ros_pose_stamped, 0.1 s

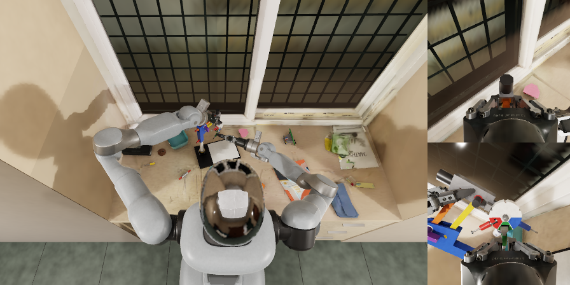R 586 28 139, 44 89 -13, 38 -31 -87, 10. L 642 29 237, 55 -42 -72, -65 -75 -5, 26. Camera -151 26 1309, 50 2 -86, 0 -100 -2
right_pose: {position: {x: 0.5858, y: 0.0282, z: 0.1395}, orientation: {x: -0.750, y: -0.017, z: -0.304, w: 0.587}}
right_gripper: {position: 0.0101}
left_pose: {position: {x: 0.6423, y: 0.0295, z: 0.2372}, orientation: {x: 0.865, y: -0.333, z: 0.358, w: 0.107}}
left_gripper: {position: 0.0255}

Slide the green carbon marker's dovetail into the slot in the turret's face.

right_pose: {position: {x: 0.5862, y: 0.0243, z: 0.1386}, orientation: {x: -0.750, y: -0.017, z: -0.303, w: 0.588}}
right_gripper: {position: 0.0000}
left_pose: {position: {x: 0.6420, y: 0.0293, z: 0.2372}, orientation: {x: 0.865, y: -0.334, z: 0.358, w: 0.108}}
left_gripper: {position: 0.0000}
